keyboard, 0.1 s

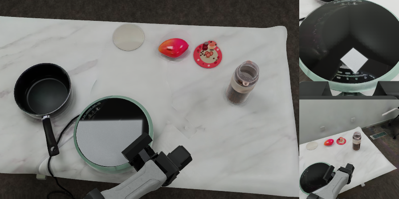R -25 1199 289, -47 72 51, 74 0 68, 22. Camera 1257, 0 92 40, 100 0 0

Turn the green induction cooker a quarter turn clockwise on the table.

> a3 s3 e1 x22
